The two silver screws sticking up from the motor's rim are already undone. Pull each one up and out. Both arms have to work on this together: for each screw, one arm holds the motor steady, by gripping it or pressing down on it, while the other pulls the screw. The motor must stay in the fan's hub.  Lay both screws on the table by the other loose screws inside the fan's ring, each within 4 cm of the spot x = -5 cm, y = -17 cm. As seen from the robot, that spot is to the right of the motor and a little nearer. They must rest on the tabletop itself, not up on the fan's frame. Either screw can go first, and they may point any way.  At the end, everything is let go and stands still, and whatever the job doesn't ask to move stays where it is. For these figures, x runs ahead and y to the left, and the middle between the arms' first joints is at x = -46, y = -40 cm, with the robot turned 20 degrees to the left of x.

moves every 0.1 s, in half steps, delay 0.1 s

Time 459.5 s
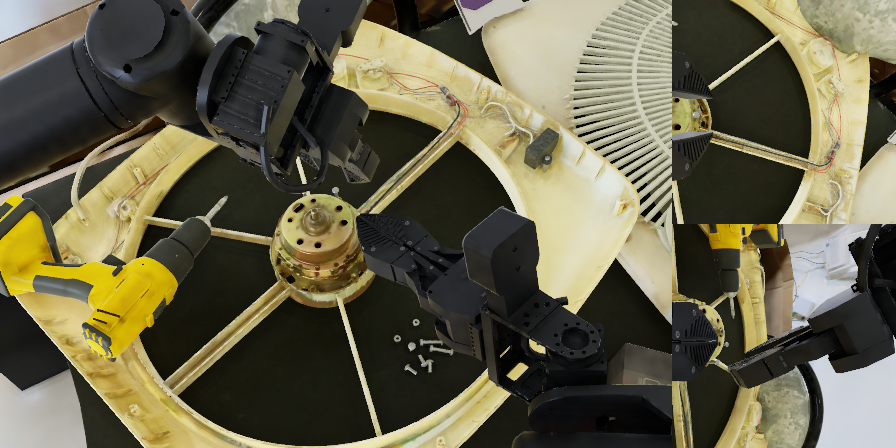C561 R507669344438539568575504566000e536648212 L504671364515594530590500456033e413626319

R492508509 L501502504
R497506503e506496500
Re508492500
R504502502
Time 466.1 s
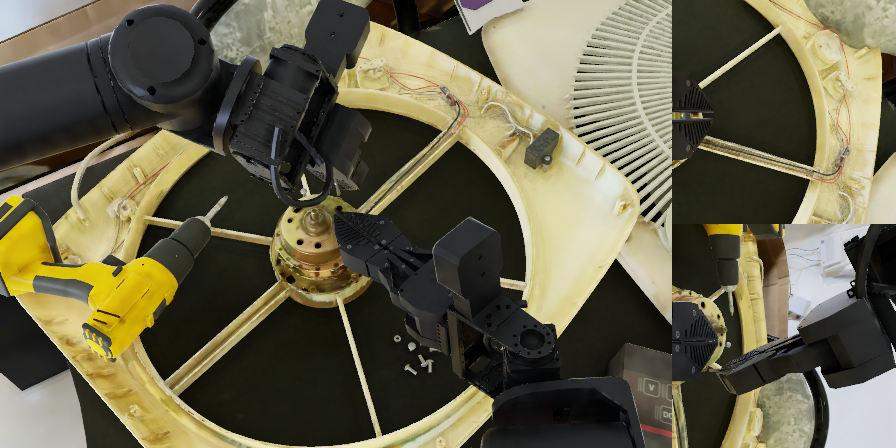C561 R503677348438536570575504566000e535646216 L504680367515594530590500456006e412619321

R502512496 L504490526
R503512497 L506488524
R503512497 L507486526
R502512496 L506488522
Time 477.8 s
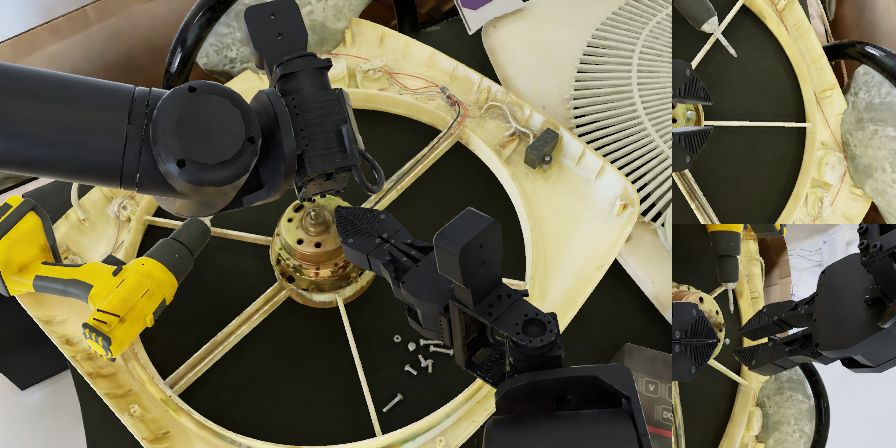C561 R503677350437537569575503566000e535642218 L492678365490594533596500529022e415600321

R501510499
R501510499
R501512499
R501512499
R501512499
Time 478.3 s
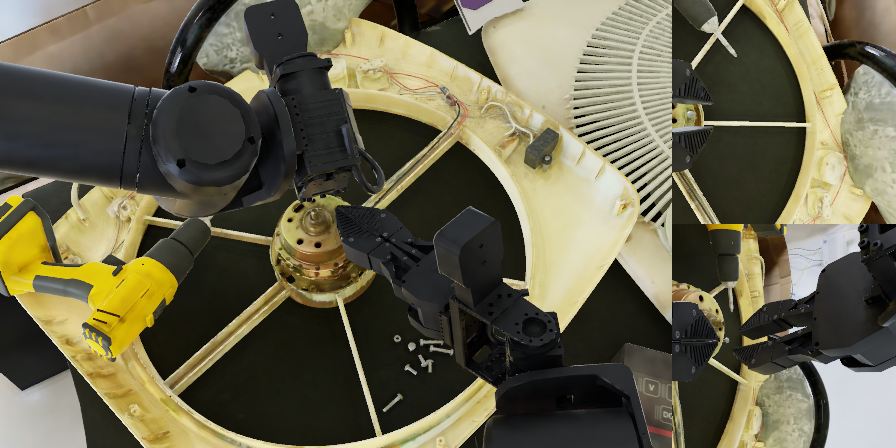C561 R503677350437536569575503566000e535642218 L492678365490594533596500529022e415600321

R503512497
R503514497 L499510501
R502514496 L497518500
R502514496 L497524500
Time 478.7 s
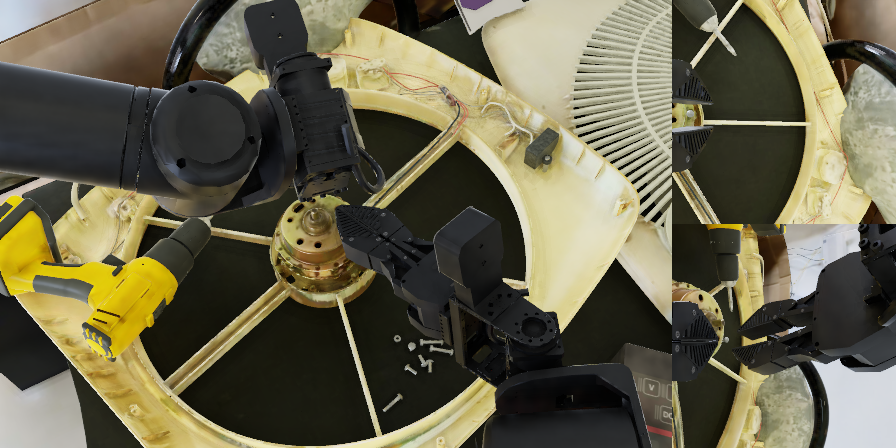C561 R503677350437536569575503566000e535642219 L493678365491594533596500528022e415601321

R502514496 L496524498
R502516496 L497520500
R502516496 L497520500
R502516496 L497520500e499522501
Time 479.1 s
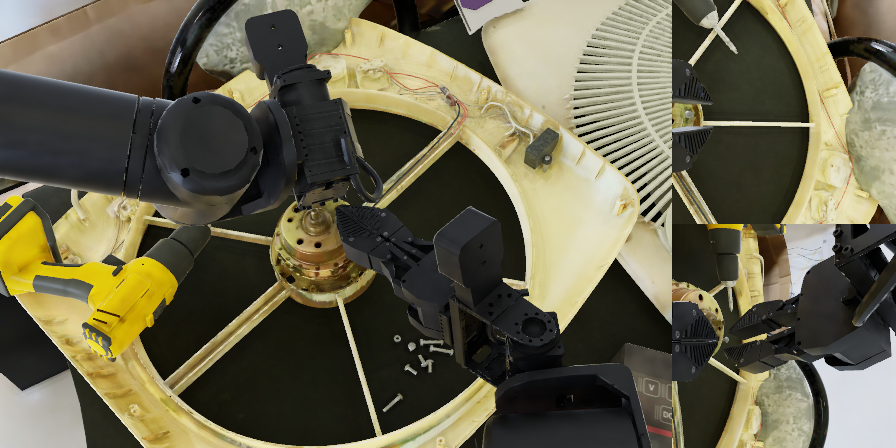C561 R503677351437536569575503566000e535642219 L492681365491594533596500528022e415602321

R502516496 L497516500e496522501
R502516496 L496512498
R502516496 L496506501
R502514496 L496504501
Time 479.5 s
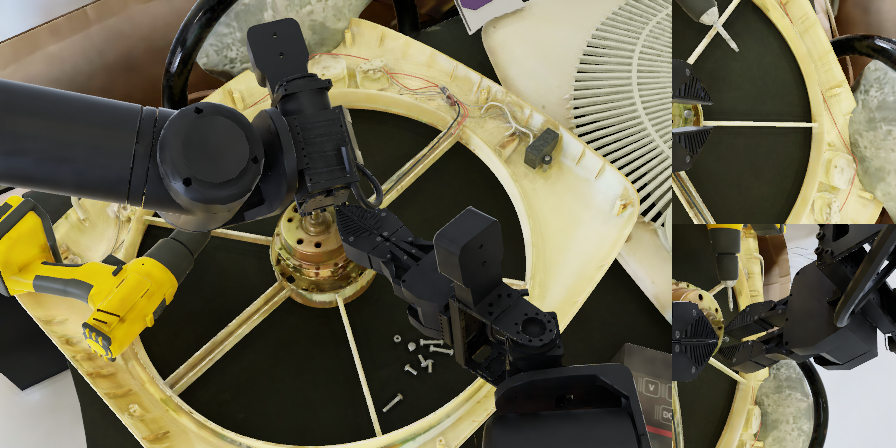C561 R503677351437536569575503566000e535642219 L492683365490594533596500528022e415605321

R502514496 L497504500
R502514496 L497504500
R502512496
R502512496
R502512496
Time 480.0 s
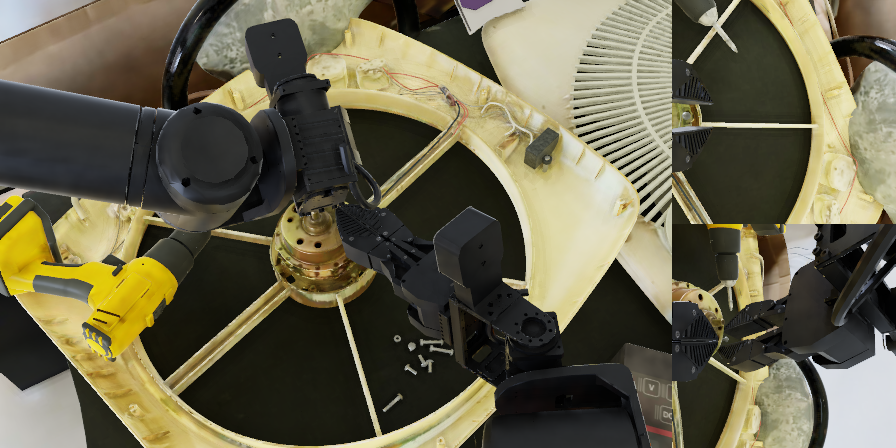C561 R503677351437536569575503566000e535642219 L492684365490594533596500528022e415605321

R502510496
R502510496 L500500500500500500478
R502510496 L500500500500500500478
R502510496 L500500500500500500486
R502510496
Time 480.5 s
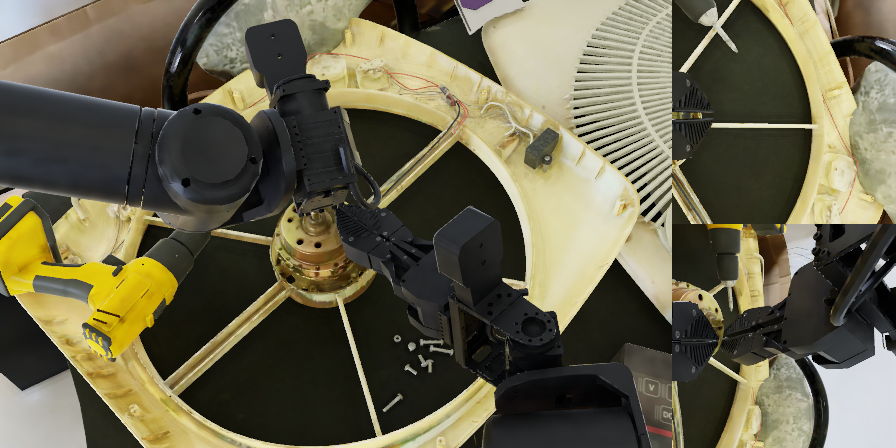C561 R503677351437536569575503566000e535642219 L492684365490594533596500528006e415605321

R502510496 L500496500
R502508496 L500490500
R502508496 L499486501
R503508497 L498484504
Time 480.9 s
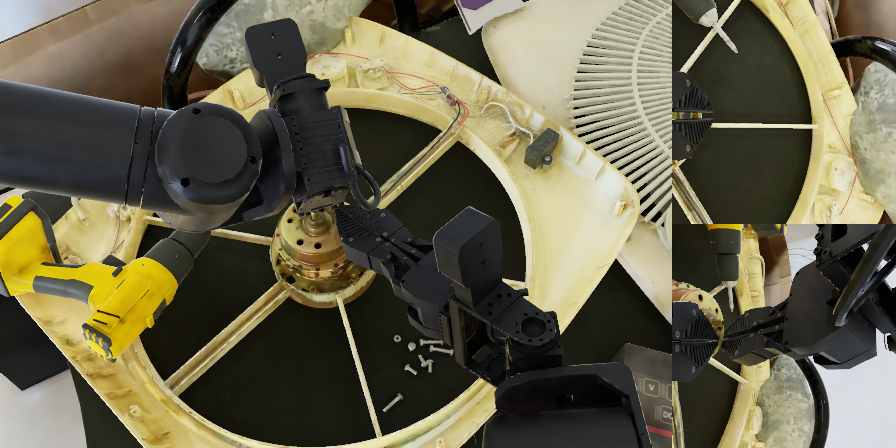C561 R503677350437537569575503566000e535642218 L492683365490594533596500528006e415604321

R503508497 L481484514
R503508497 L469484522
R501508499 L476488518
R501508499 L482490513
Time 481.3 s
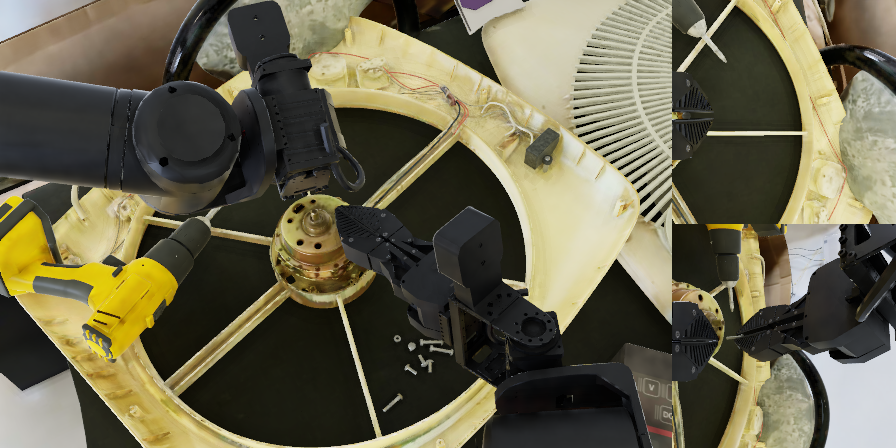C561 R503677350437537569575503566000e535642218 L488680368490594532596500529006e411603322

R503508497 L481490512
R503508497 L479488516
R503508497 L484490512
R503508497 L491492508
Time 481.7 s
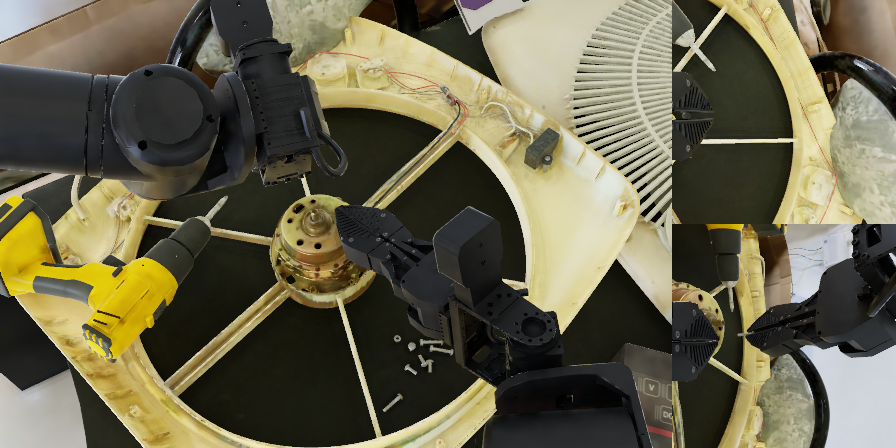C561 R503677350437537569575503566000e535642218 L484679371490594532596500529006e407603322

R503508497 L493484507
R503508497 L490474506
R503508497 L493478507
R503508497 L500490503
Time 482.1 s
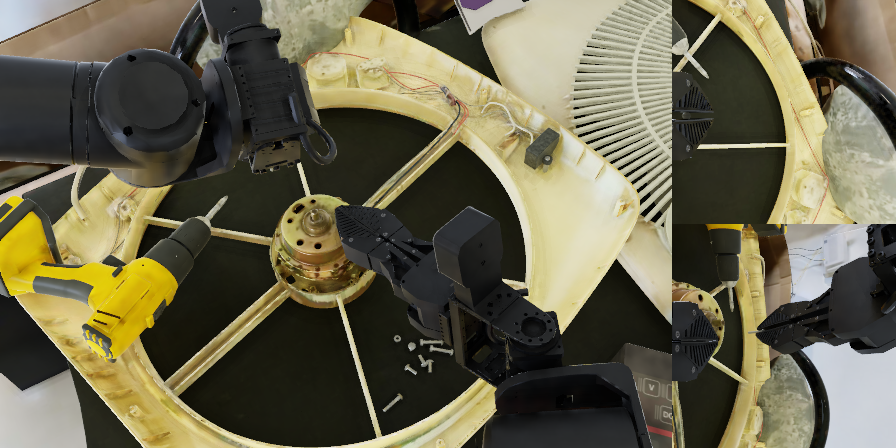C561 R503677350437537569575503566000e535642218 L482676372490594533596500529006e406602322

R503508497
R503508497
R503508497
R503508497
R503508497
R503508497
R501508499
R501508499
R501506499 L501490499
R500502500 L501482499
R500500500 L503472500
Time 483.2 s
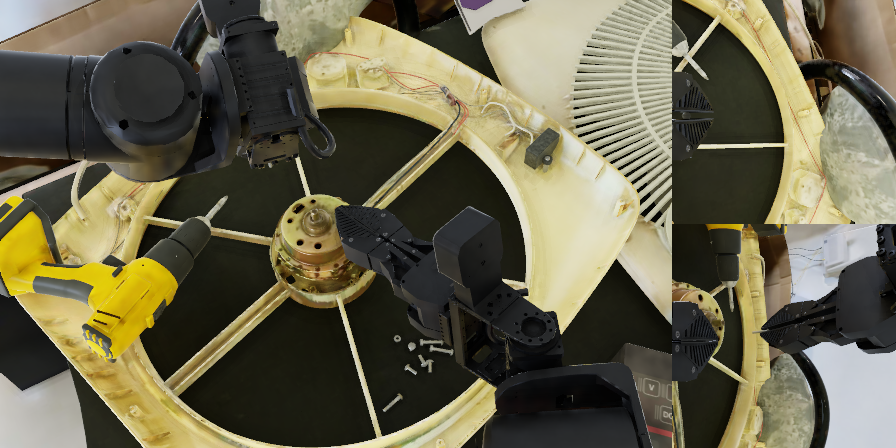C561 R503677350437537569575503566000e535642219 L482674372490594532596500529006e405601322

R500496503 L501470499
R500490503 L500466500
R500484503 L500464500
R507470493e528484489 L509462486496516498496
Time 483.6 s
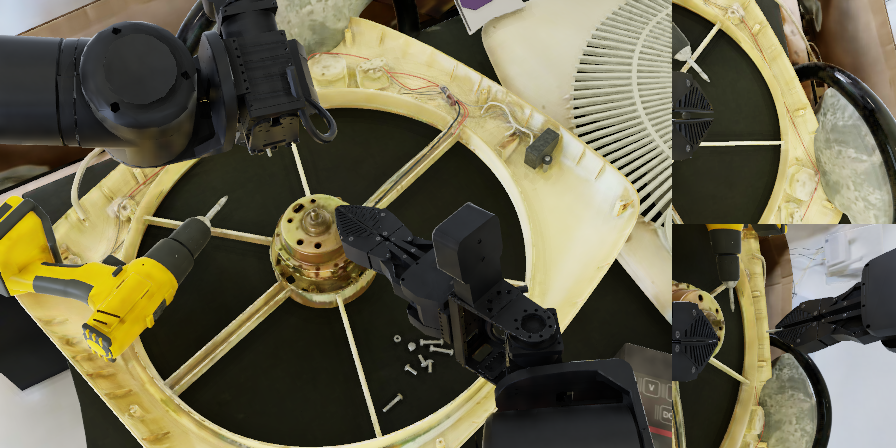C561 R503677350438538568575504566000e536641218 L482668372490594532596501529006e405599321

R515456484e540482478 L520464471493530498496
R540454461 L529476458489544499496
R554456444 L537492445486556499496
R578458428 L537500440483562499496
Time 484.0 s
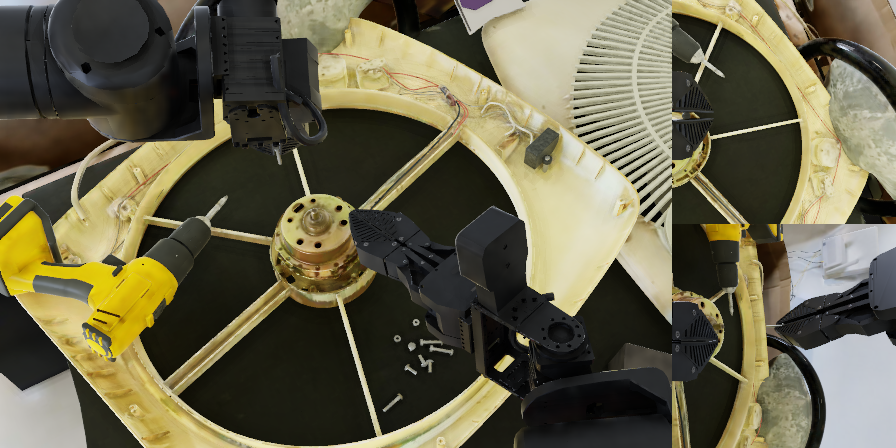C561 R511670343438538569575504566000e545639210 L489663362499597526600502496006e403596321

R581462417 L539500436483566499496
R587464414 L543498435483568499496
R584464414 L545500433482570500496
R586464416 L544508432482570500496
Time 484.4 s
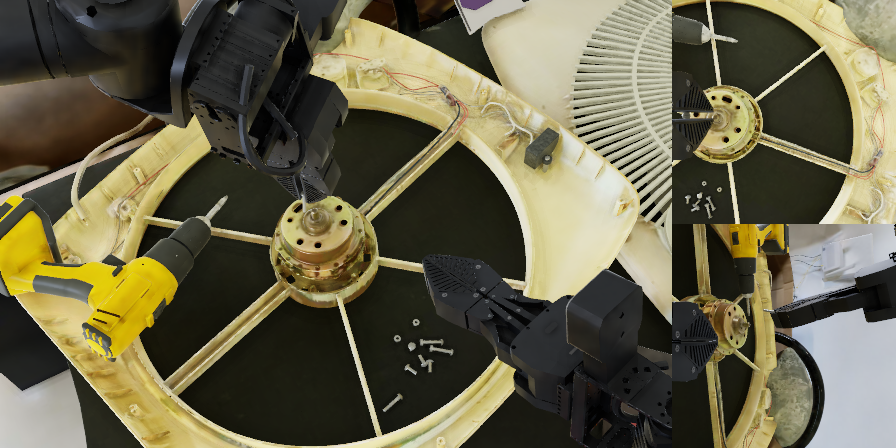C561 R528664326438538569575504566000e556638195 L498663347509599511585498447006e410595321

R584464414e529496424 L544512429482568500496
R586464416e521496428 L547530423483566502496
R586464416 L554546417483566502496
R578466425 L555572414483554502496
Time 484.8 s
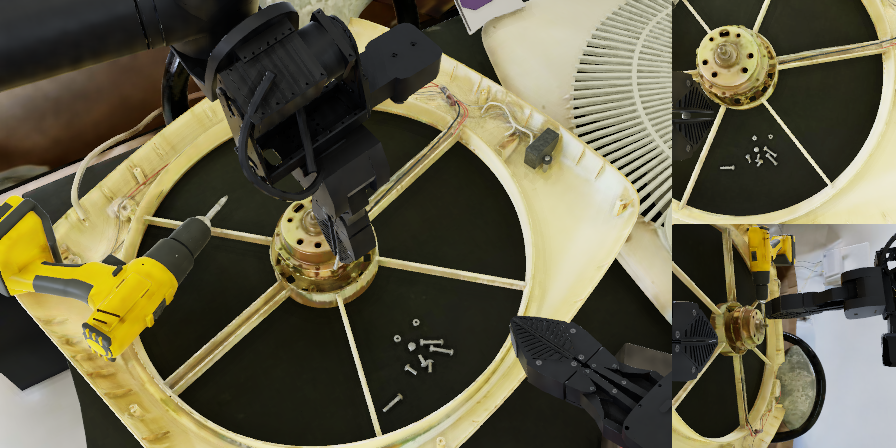C561 R546659308438538568575504566000e561635180 L507668331509599494548490413006e428598318

R568468435 L555586414483542499496
R544476453 L538600431489528499496
R533482468 L529610445494522500496
R514488485 L516610451493512501496e515544492
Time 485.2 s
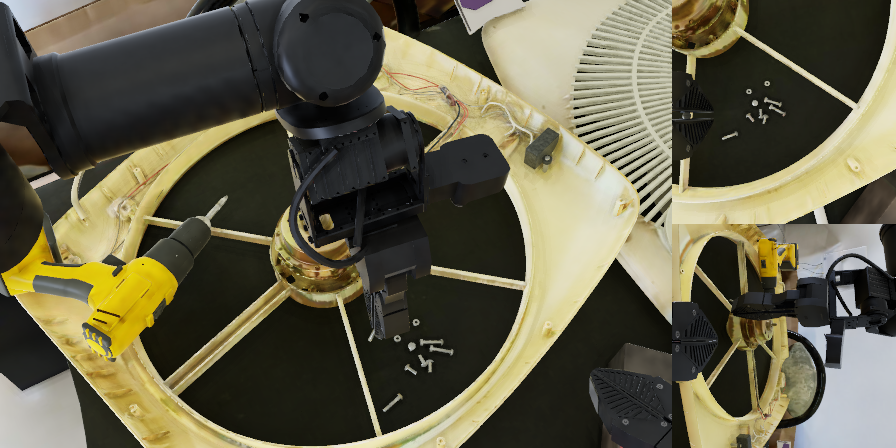C561 R557655298438538569575504566000e564632172 L516688318507599485528484405006e442606313

R504490496 L509592471e503528497
R494492500 L496574493
R494492500 L496560490
R497494500 L499540490
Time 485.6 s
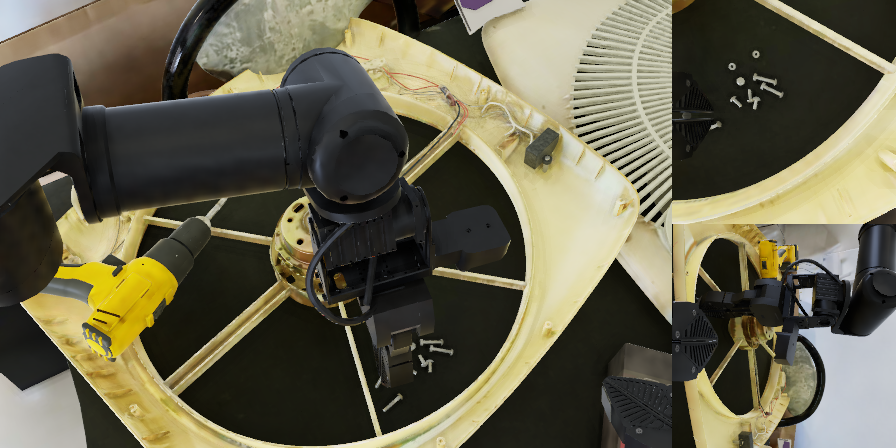C561 R558655297438538569575504566000e564632171 L517701315507598484527482405006e444612312

R497494500 L499526493
R497494500 L500512497e500492500
R497494500 L499506499e499488501
R497494500 L499502501
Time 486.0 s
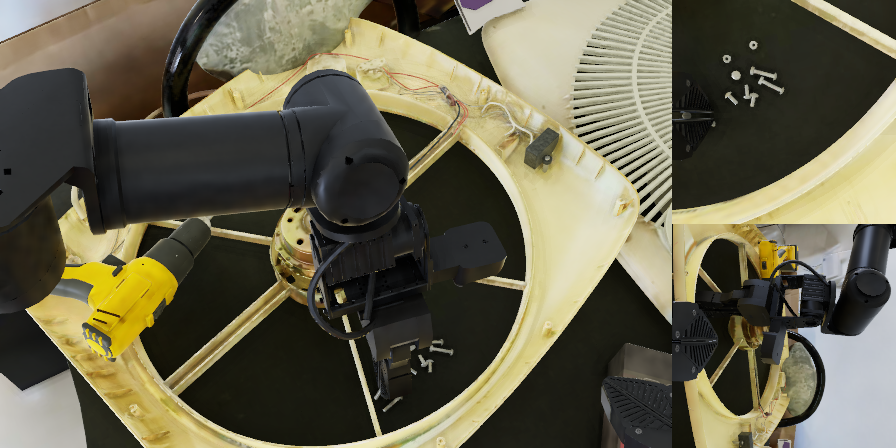C561 R558655297438538569575504566000e564632171 L517706314506598483527482405006e444614312

R497496500
hold
hold
L499502499500500500518
L499502499500500500518
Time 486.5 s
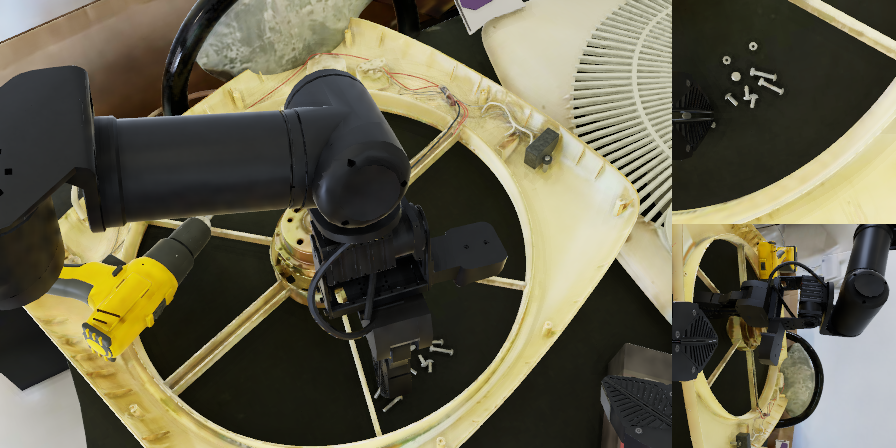C561 R557654297438538569575504566000e564632171 L517706314506598483526482405007e444613312

L499502501500500500514
L499502501500498500506
hold
hold
